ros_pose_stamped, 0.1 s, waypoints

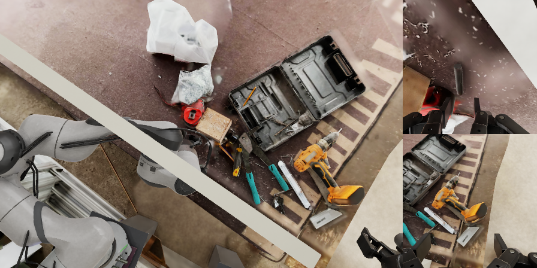R 349 -462 388, 48 1 -88, 0 -100 -1, 88. L 446 142 59, 44 29 -85, -58 81 -3, 35. Camera 292 2 1257, 16 6 -99, 36 -93 0
right_pose: {position: {x: 0.3489, y: -0.4620, z: 0.3879}, orientation: {x: -0.969, y: 0.004, z: -0.246, w: 0.005}}
right_gripper: {position: 0.0878}
left_pose: {position: {x: 0.4464, y: 0.1419, z: 0.0588}, orientation: {x: -0.298, y: 0.915, z: 0.071, w: 0.262}}
left_gripper: {position: 0.0347}

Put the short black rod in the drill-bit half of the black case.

left_pose: {position: {x: 0.4582, y: 0.1330, z: 0.0284}, orientation: {x: -0.303, y: 0.914, z: 0.061, w: 0.263}}
left_gripper: {position: 0.0344}
